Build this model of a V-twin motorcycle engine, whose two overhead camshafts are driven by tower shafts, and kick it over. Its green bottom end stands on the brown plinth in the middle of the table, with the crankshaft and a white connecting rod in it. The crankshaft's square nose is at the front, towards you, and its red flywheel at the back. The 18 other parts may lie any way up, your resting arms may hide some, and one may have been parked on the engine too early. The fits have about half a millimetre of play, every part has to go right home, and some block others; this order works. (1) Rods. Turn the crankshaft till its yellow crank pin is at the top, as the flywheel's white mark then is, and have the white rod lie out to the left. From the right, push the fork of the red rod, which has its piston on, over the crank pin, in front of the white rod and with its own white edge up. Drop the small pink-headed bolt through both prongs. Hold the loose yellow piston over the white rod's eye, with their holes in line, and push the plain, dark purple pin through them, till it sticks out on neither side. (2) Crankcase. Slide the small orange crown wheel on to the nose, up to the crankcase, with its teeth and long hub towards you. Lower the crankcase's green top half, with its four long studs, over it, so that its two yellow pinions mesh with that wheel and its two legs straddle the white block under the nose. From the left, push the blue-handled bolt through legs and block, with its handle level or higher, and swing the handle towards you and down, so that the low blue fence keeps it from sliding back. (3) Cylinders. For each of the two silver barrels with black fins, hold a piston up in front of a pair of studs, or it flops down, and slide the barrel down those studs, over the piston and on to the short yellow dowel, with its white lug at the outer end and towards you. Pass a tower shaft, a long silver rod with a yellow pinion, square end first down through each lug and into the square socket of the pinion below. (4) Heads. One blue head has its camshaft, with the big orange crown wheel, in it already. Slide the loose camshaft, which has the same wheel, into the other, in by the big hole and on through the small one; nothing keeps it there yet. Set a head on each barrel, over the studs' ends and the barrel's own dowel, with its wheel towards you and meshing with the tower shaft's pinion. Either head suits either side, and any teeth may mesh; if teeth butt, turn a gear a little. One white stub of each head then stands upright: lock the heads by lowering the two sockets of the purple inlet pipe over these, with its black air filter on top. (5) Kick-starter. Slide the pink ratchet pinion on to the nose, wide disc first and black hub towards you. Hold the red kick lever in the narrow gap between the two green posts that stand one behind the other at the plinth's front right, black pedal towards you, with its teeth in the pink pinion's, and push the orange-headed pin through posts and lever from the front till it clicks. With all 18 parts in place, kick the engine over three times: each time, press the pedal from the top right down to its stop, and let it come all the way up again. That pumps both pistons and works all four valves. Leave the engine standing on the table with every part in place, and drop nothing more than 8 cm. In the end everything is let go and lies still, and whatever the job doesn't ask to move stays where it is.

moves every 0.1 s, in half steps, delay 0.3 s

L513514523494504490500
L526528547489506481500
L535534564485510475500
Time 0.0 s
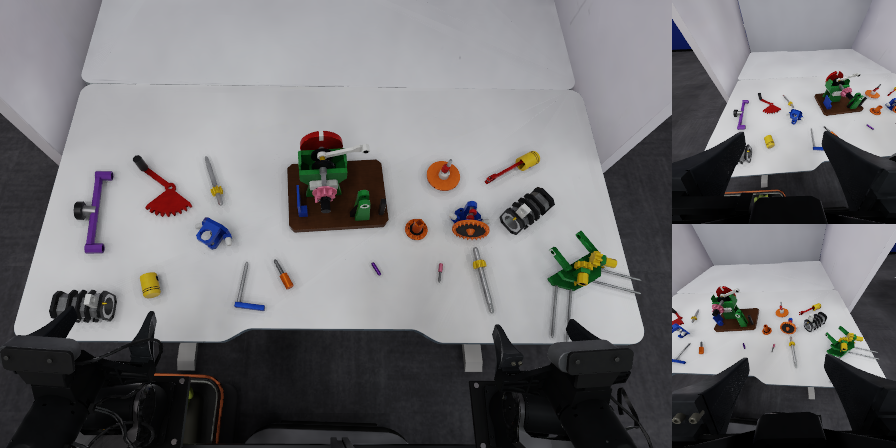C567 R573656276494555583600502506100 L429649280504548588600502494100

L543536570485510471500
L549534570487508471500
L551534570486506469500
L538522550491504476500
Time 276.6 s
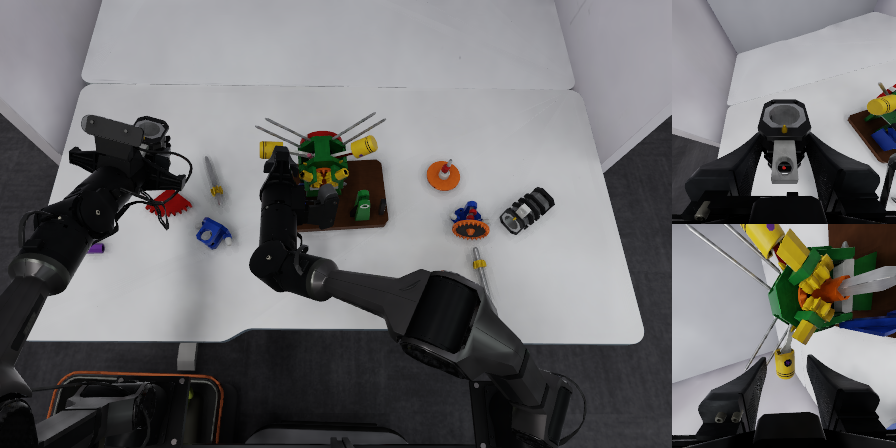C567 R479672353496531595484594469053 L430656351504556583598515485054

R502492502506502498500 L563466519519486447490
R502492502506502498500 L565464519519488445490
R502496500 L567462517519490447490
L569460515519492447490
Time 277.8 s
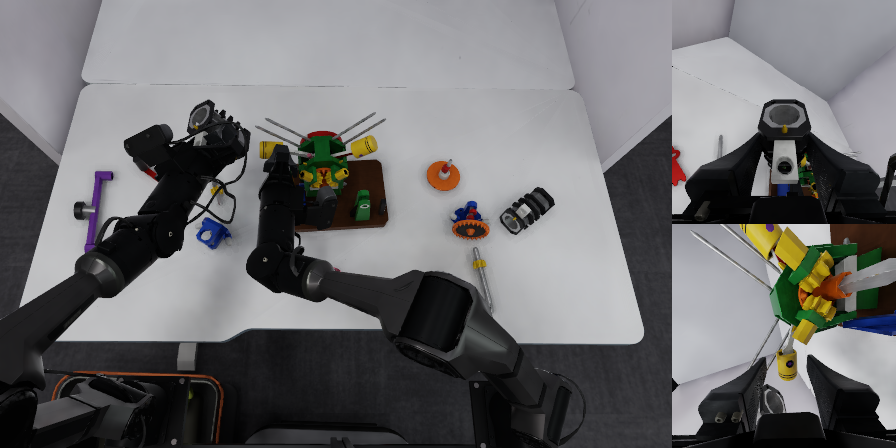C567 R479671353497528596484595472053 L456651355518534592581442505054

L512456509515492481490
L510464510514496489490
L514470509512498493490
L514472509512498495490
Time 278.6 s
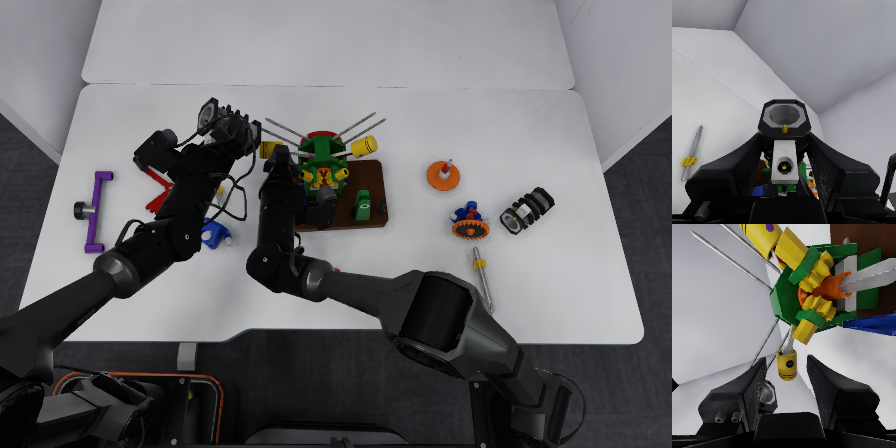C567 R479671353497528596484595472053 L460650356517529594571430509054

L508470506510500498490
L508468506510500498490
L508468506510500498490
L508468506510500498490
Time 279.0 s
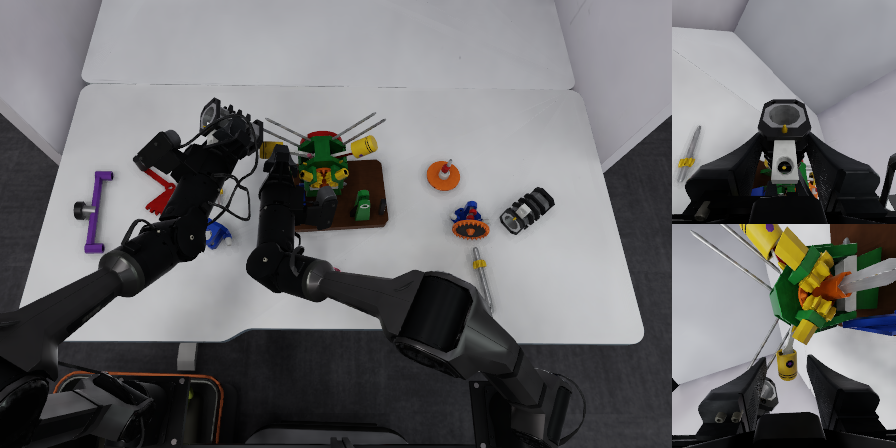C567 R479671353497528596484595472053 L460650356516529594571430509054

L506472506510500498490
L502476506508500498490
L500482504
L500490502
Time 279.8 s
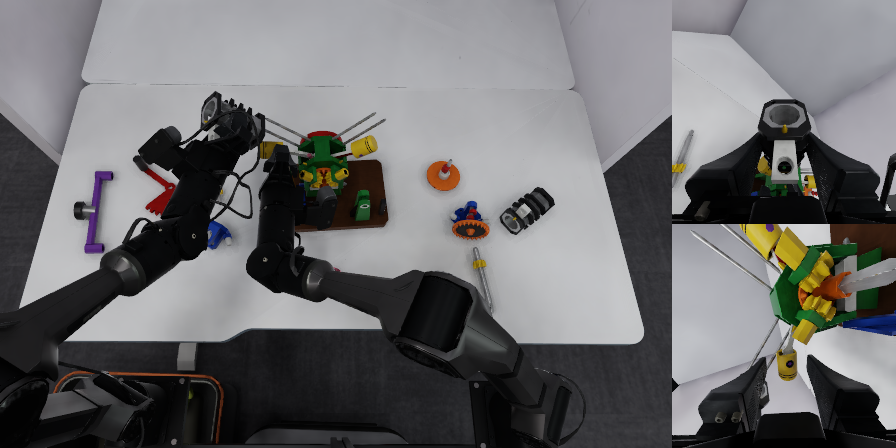C567 R479671353497528596484595472053 L461647357517525595571429506054

R501504512500498498500
R499506520500498496500
R497508526500498494500
R497502522
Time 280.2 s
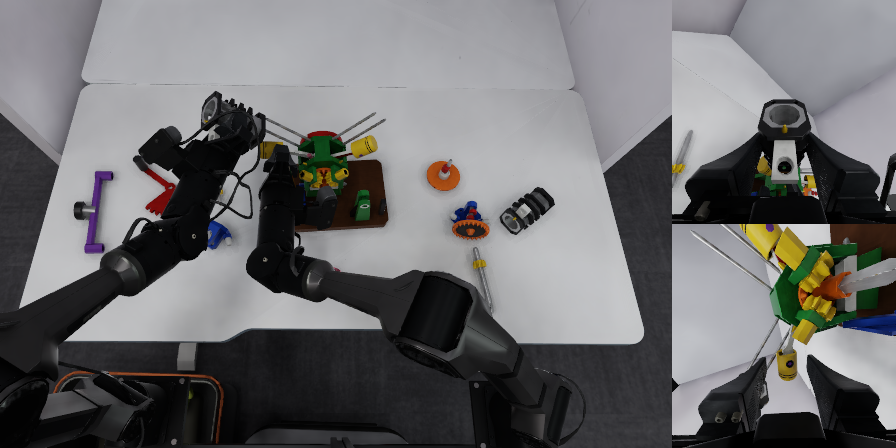C567 R479671353497527596484595472053 L461647357517525595571429506054

R497498522
R495496520
R495498522502496498500
R495498520
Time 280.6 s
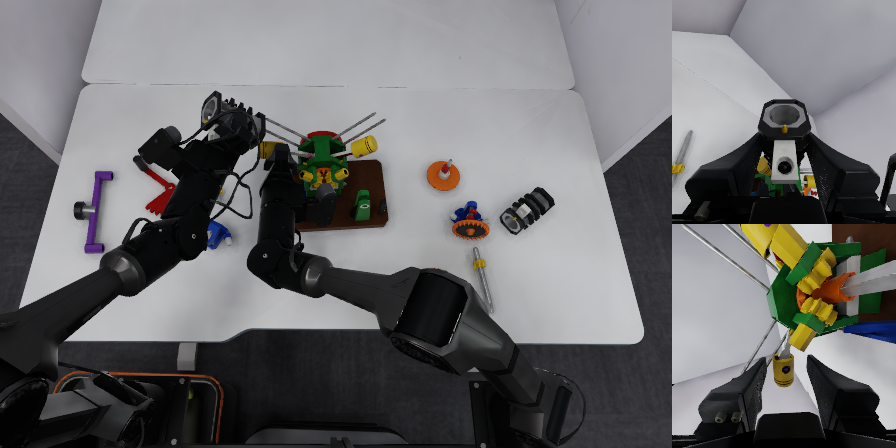C567 R480673356498528596487595472053 L461647357517525595571429506054

R495498520
R495498522
R495496518
R497494512
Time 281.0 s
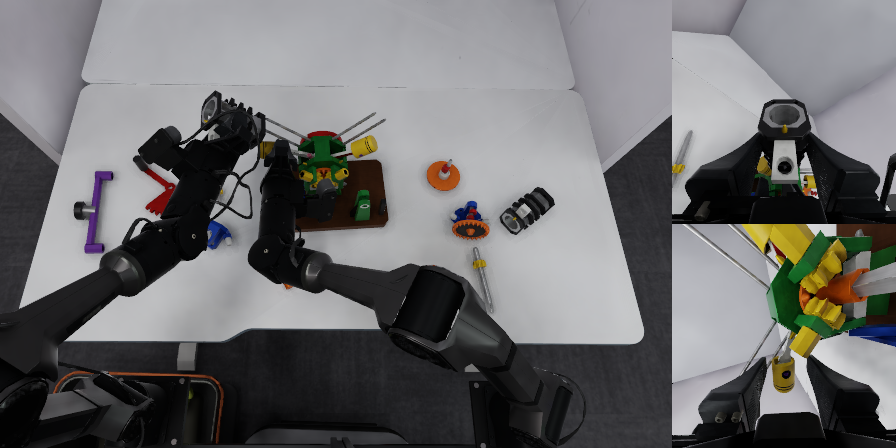C567 R479674358497527596488595473053 L461647357517525595571429506054

R496494508
R496494506
R496494506
R496494506
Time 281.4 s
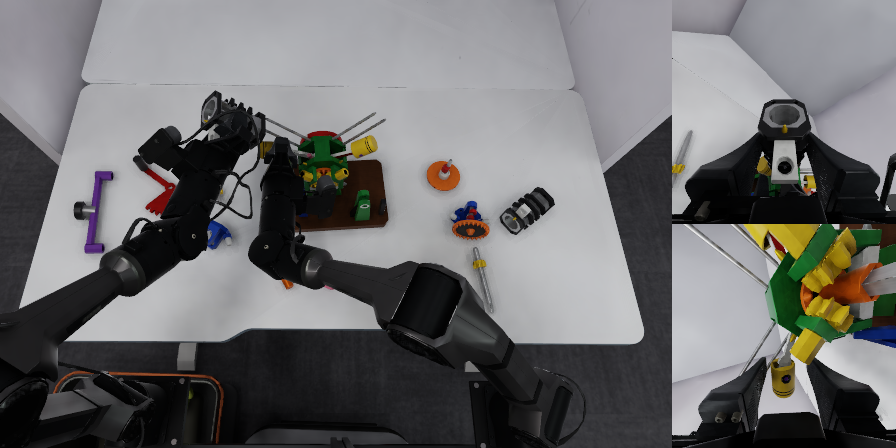C567 R479674359497527596488595473053 L461647357517525595571429506054

R496494506
R498496504
R500496502
hold
R500500500500500500495
R500500500500500500495
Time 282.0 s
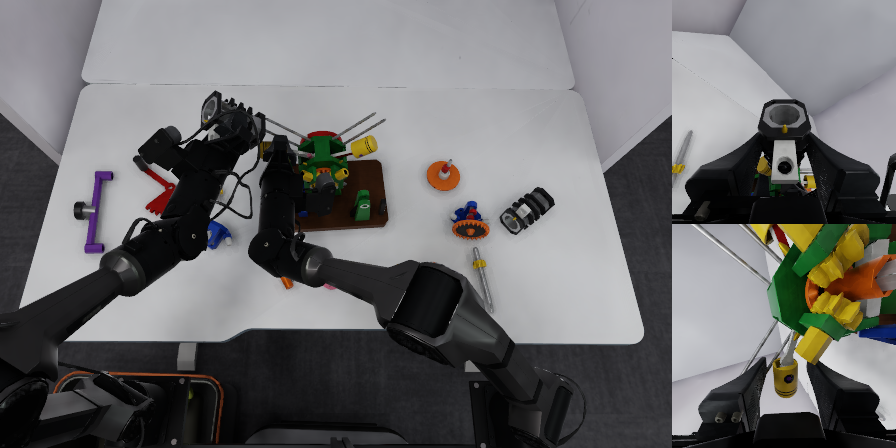C567 R479673360496527596488595473053 L461647357517525595571429506054

R500498500500500500492
R500500500500500500492
R500500500500500500492
R500500500500500500492
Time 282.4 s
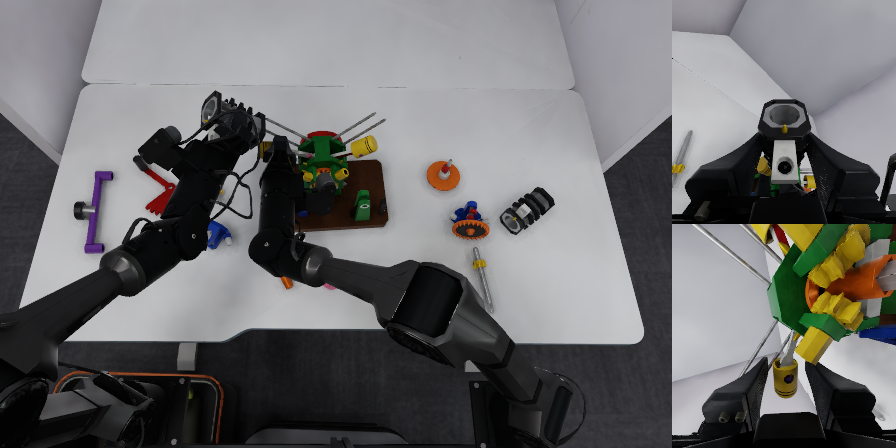C567 R479674360496527596488595473046 L461647357517525595571429506054

R500500500500500500492
R500498500500500500492
R500500500500500500492
R500500500500500500492
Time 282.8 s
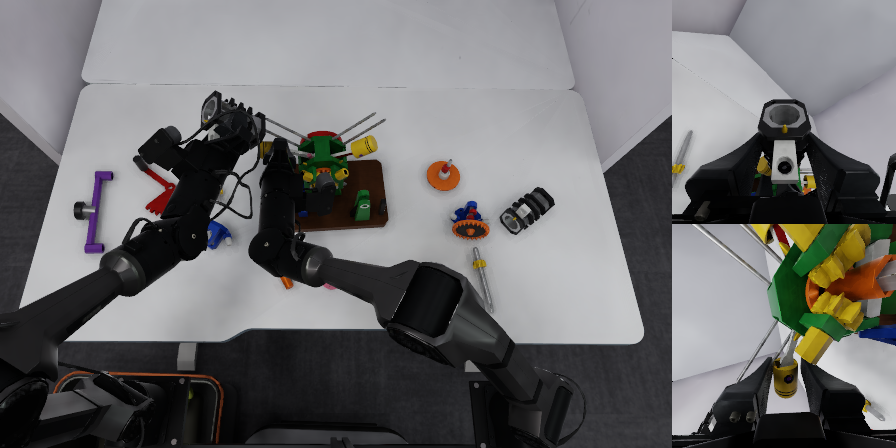C567 R479673360496527596488595473034 L461647357517525595571429506054

R500500500500500500495
R500500500500500502495
R500500500500500500506
hold
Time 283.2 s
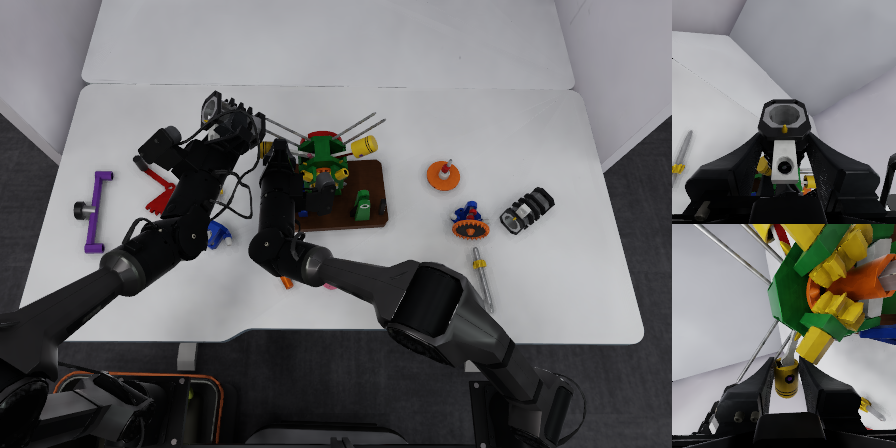C567 R479673360496527596489596473032 L461647357517525595571429506054

hold
hold
R502498498499502514500
R504496496497502526500
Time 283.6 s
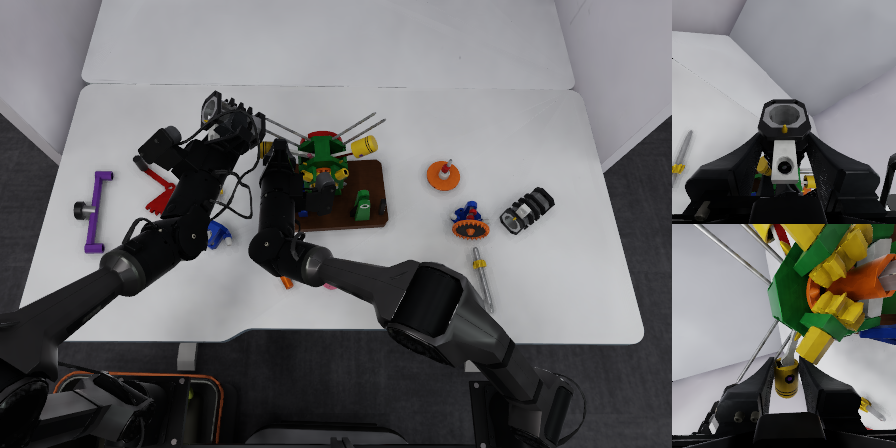C567 R479673360496527596489596473032 L461647357517525595571429506054

R506494496496502536500
R508490498496502538500
R510488498496500538500
R510488498496500538500
R510488498496500540500
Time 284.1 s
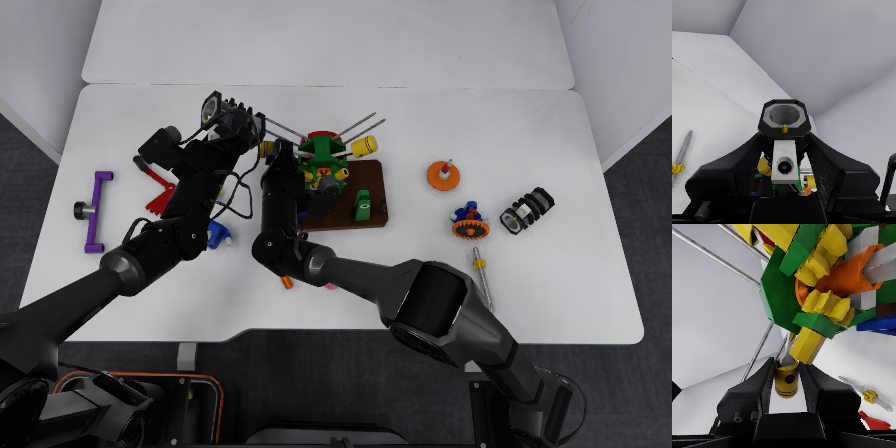C567 R479673360493528596474592471032 L461647357517525595571429506054

R510490498496500540500
R510490498498500540500
R510490498498500538500
R510492498498502534500
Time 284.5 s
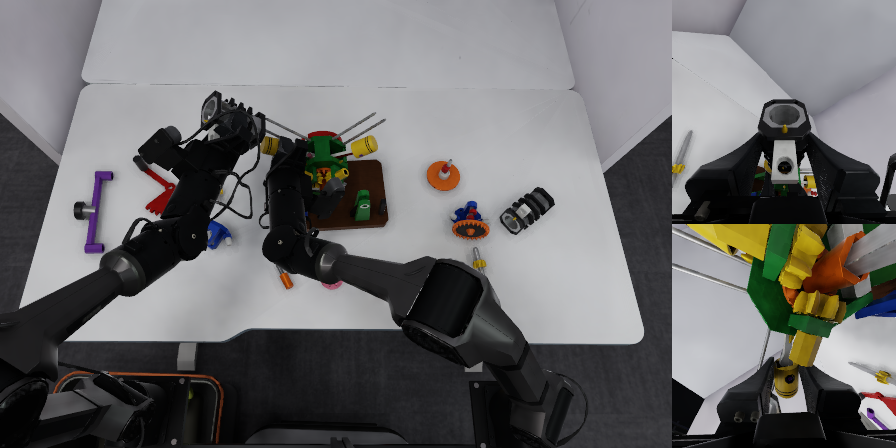C567 R480671360487528595455584469032 L461647357517525595571429506054

R510492498497502528500
R508494498497502524500
R508494498497500520500
R506496498497500514500
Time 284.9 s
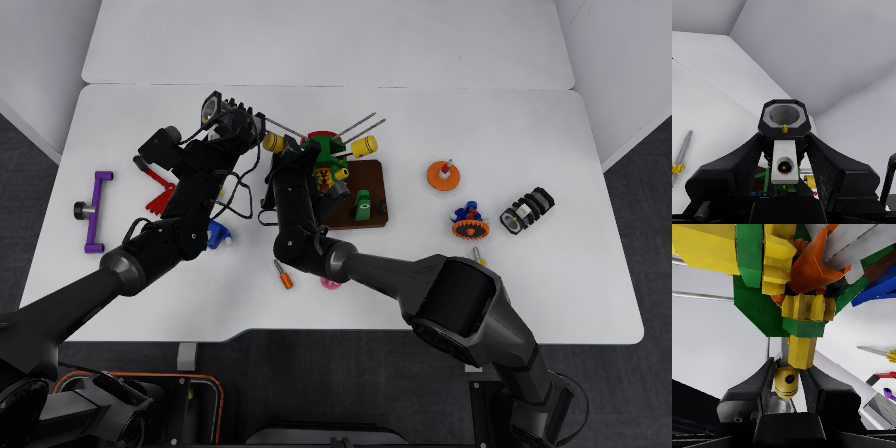C567 R481670360482526595440574469032 L461647357517525595571429506054

R506498498498500508500
R506498498
R506498498
R506498498
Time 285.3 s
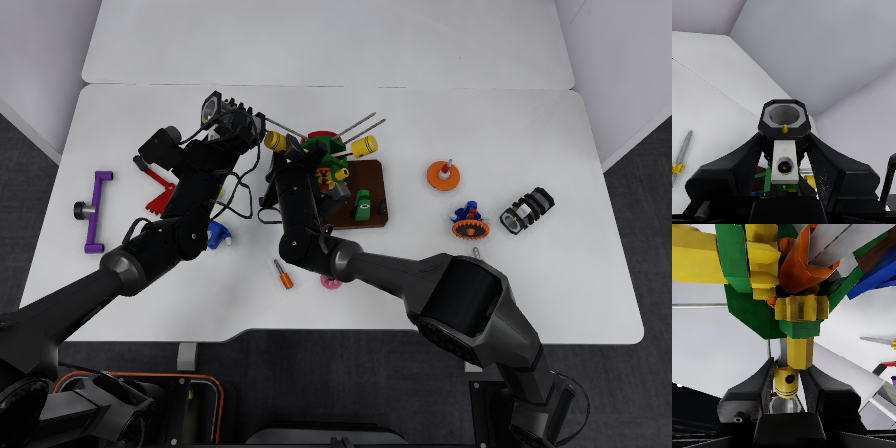C567 R481670360480525595434568468032 L461647357517525595571429506054

R504498498
hold
hold
hold
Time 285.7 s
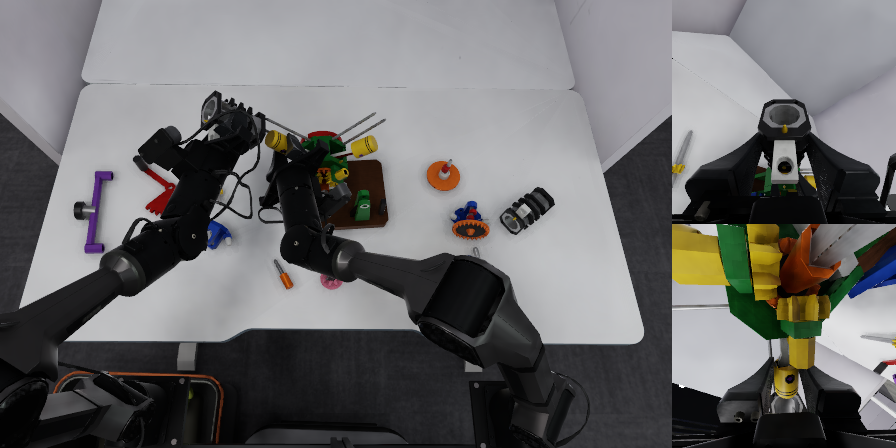C567 R482669360480525595434568468032 L461647357517525595571429506054

hold
L502502500
L504504500498498500490
L506504502
L508506502
L506508500
L506510500
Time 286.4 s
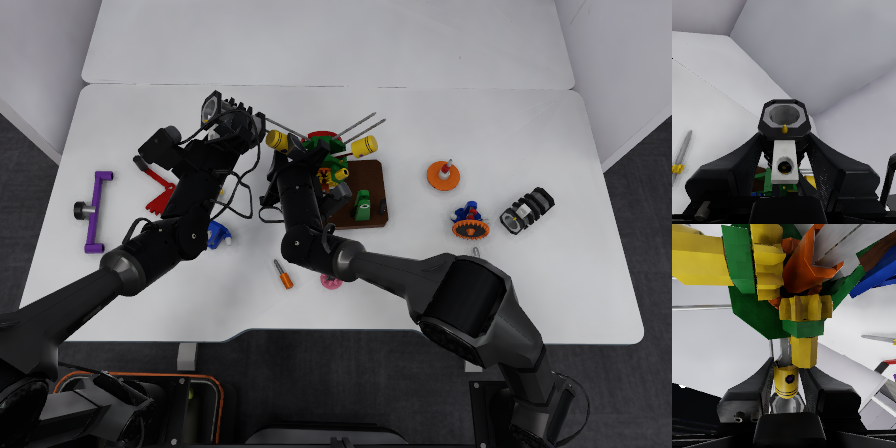C567 R482669360480525595433568468032 L462646357517524596570429506054

L504510500
L504512500
L504512500
L504512502
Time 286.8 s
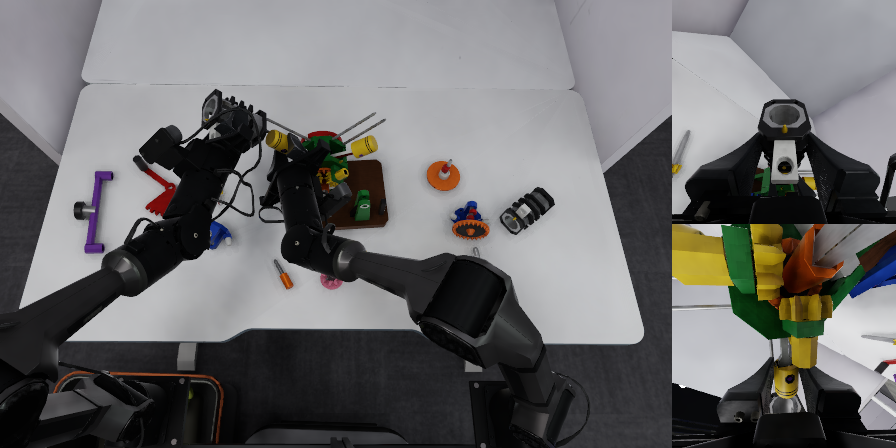C567 R482669360480525595433568468032 L462646357516524596570428506054

L502508500
L500506500
hold
hold
L502504500498500502490
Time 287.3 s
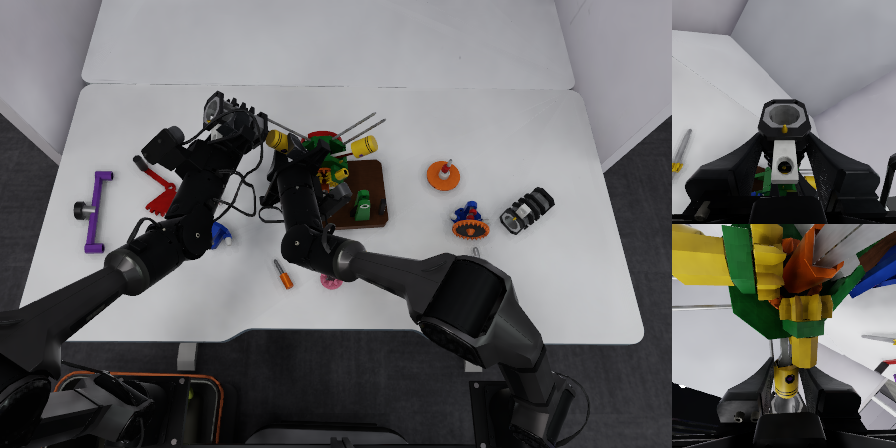C567 R482669360480525595433568468032 L462647357516525596570429507054

L502504500
L502504500
hold
hold
hold
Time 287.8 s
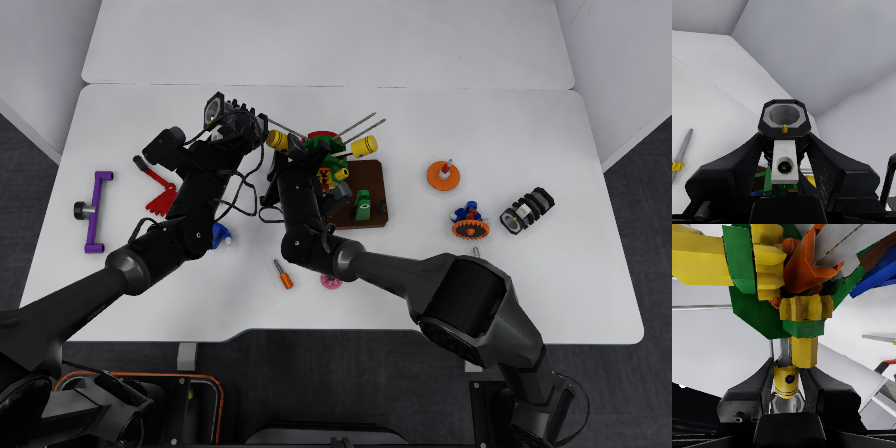C567 R482669360480525595433568468032 L462648357516526595571430507054

hold
hold
L502500500
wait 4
L500502502
L498502502
L500502502
L502502500
hold
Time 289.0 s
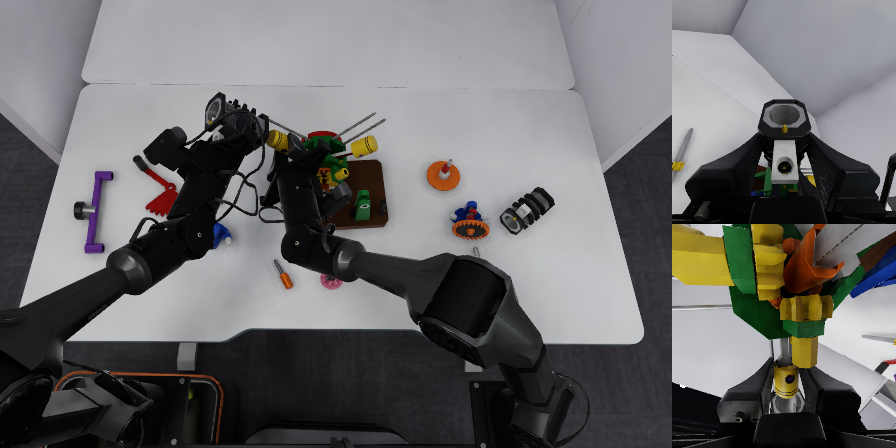C567 R482669360480525595433568468032 L463648357516526595571430507054

L504502500
L504504500
L504504500
L506506502
L508508502
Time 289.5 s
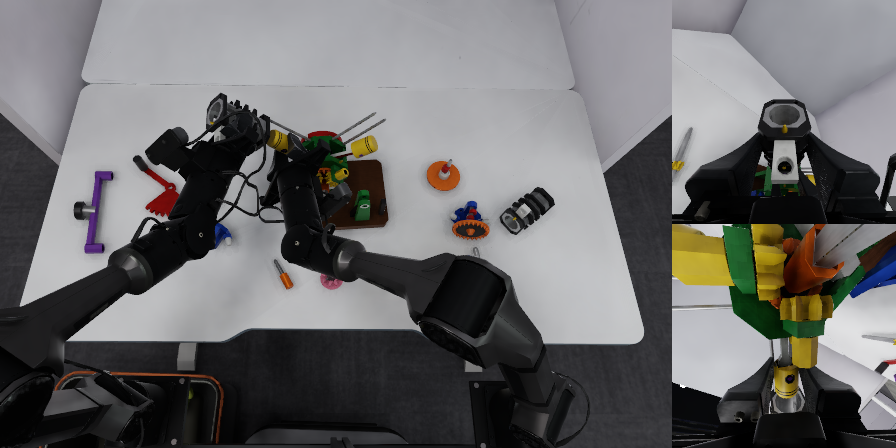C567 R482669360480525595433568468032 L463648357516526595571430507054

L508510502
L508510502
L506508502
L504506500
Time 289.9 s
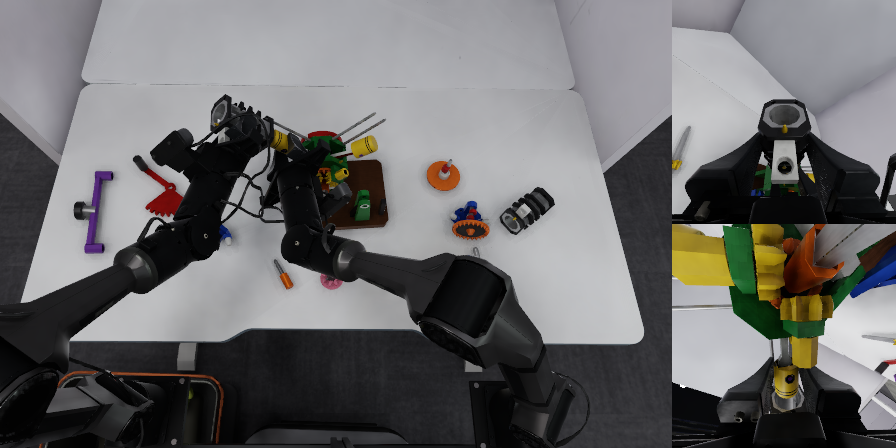C567 R482669360480525595433568468032 L465650357516526595571430507054

L502504500
L502504500
L502504500
L502504500
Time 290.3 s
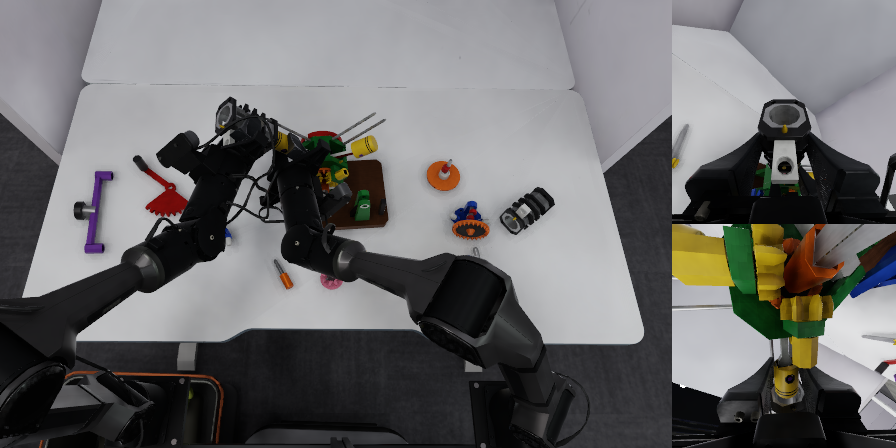C567 R482669360480525595433568468032 L466651357516526595572430507054

L502504500
L502504500
L502506502
L504506502
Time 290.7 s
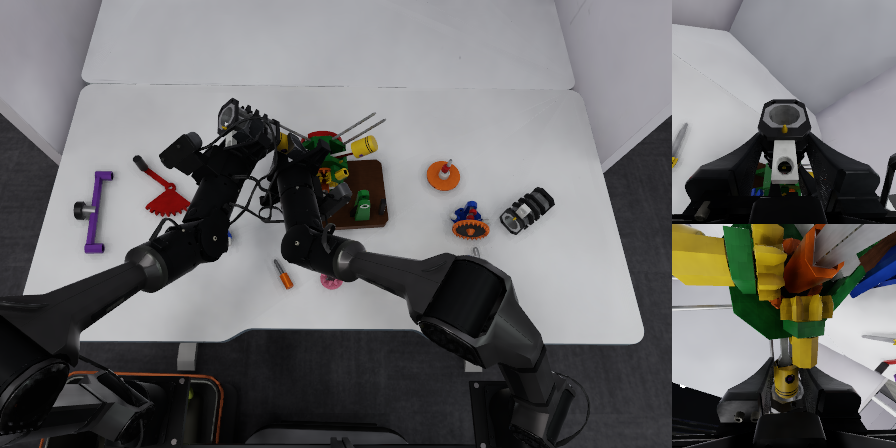C567 R482669360480525595433568468032 L467652357516526595572431507054

L506508502
L506508502
L506508502
L504508500
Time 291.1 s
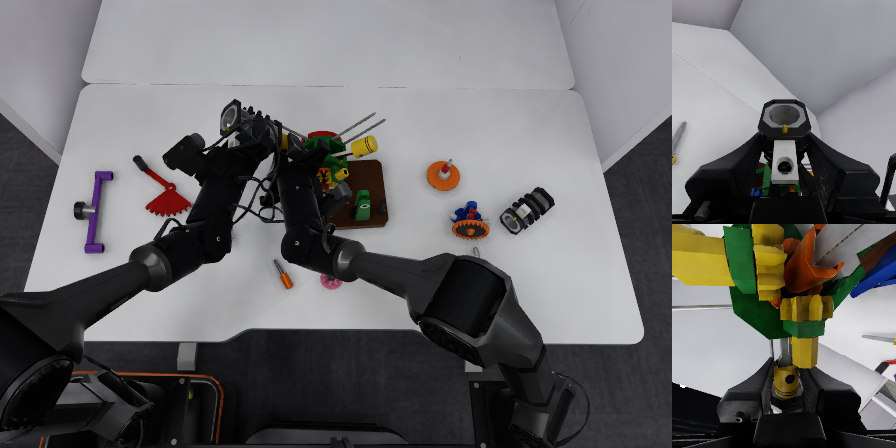C567 R482669360480525595433568468032 L468653357516526595571430507054

L504506500
L502504500
hold
L500502500
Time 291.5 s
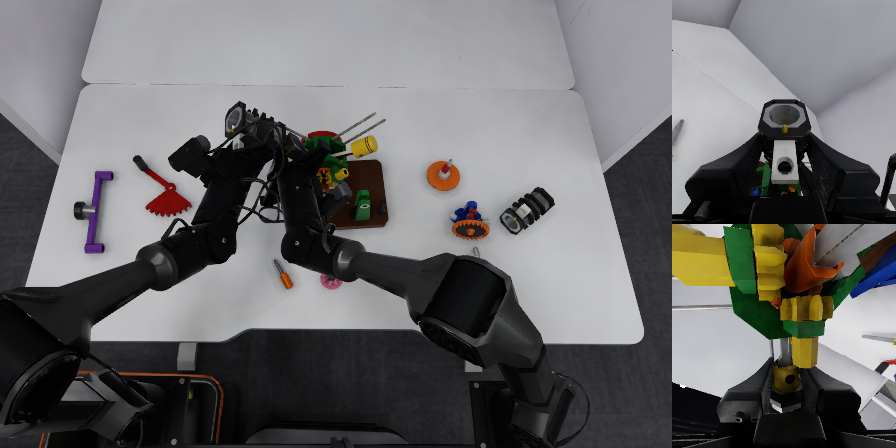C567 R482669360480525595433568468032 L469654357516526595572430507054

hold
hold
hold
hold
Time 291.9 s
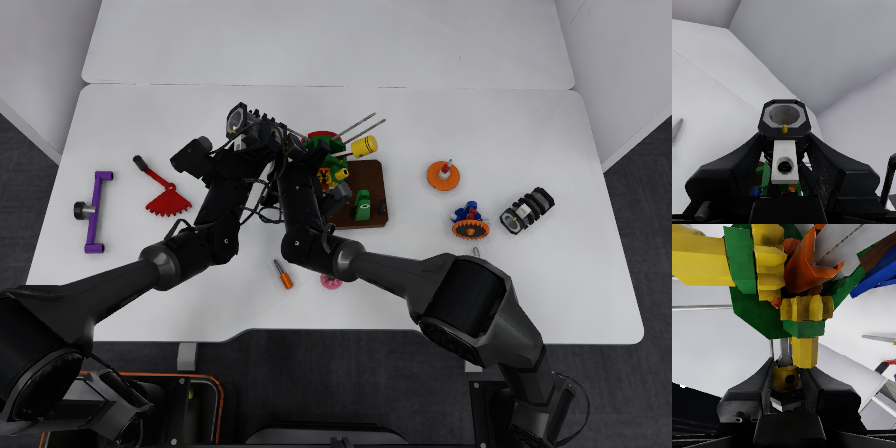C567 R482669360480525595433568468032 L470654357516526595571430507054

R500500500500500500516
R500500500500500500516
R500498500500500500509
R496490502
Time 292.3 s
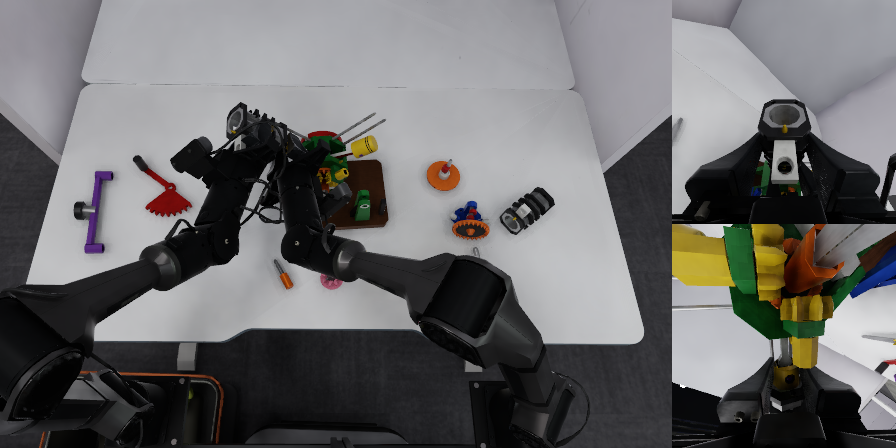C567 R482669360480525595434568468038 L470654358516526595571430507054

R494490502
R494490502
R496490502
R496492502
R496496500
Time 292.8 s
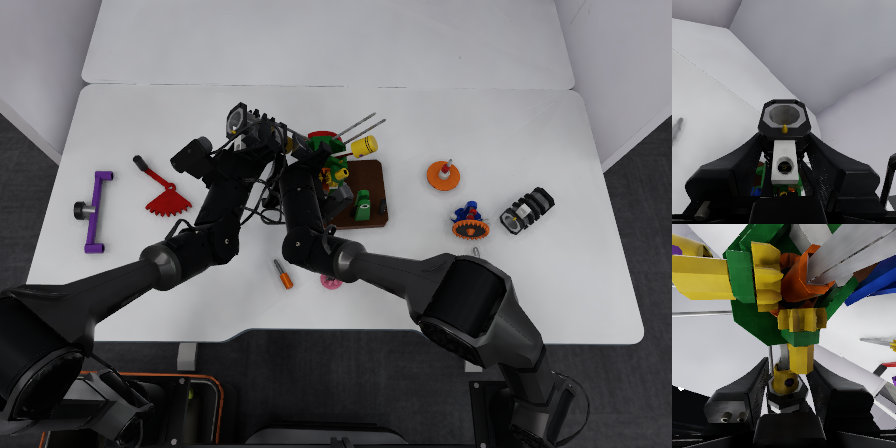C567 R483670360481526595434568468046 L470655358516526595571430507054

R498496500
hold
hold
hold
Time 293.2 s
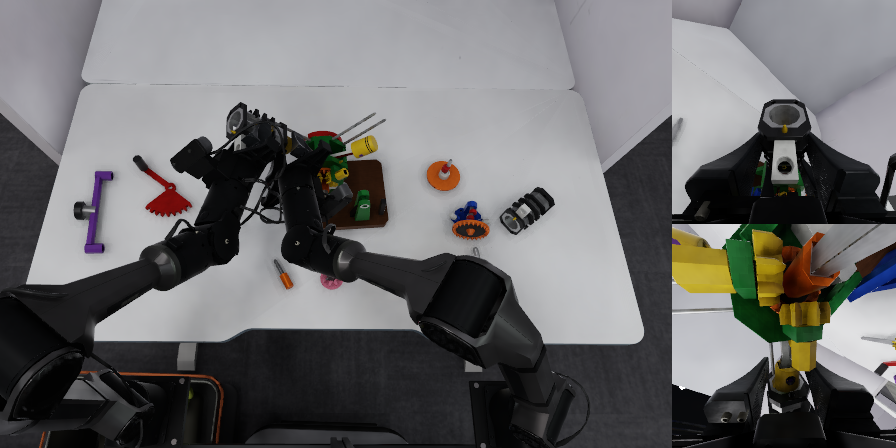C567 R482669360481526595433567468046 L470655358516526595571430507054

R501496480
R504492462
R508484452500496496500
R512478451500494492500
R520470465499488478500
R527466477500484464500
